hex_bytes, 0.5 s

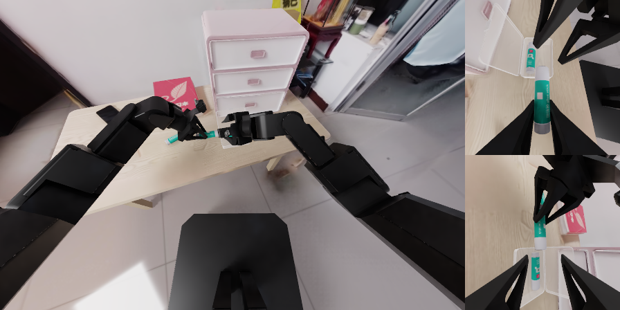R -19 371 320, -69 59 42, -16 -68 71, 55. L -105 393 317, 61 78 15, 26 -2 -97, 24. Base. Camera 483, 1 87 50, 100 -1 0

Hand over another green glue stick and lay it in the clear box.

8C080C7C370D7FC76C72886C8057D682682C840DEB800800800
